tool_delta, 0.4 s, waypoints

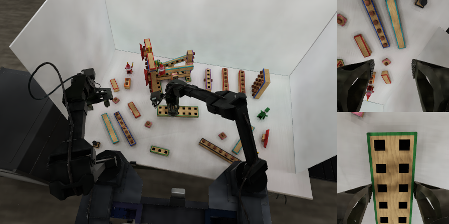R 30 936 549, -2 100 -2, 4 2 100, 63. L -290 736 449, -3 99 16, -98 1 -22, 55. Camera 996, 1 87 50, 100 -1 0

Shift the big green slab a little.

R505497520500500498459 L500500500500500500501
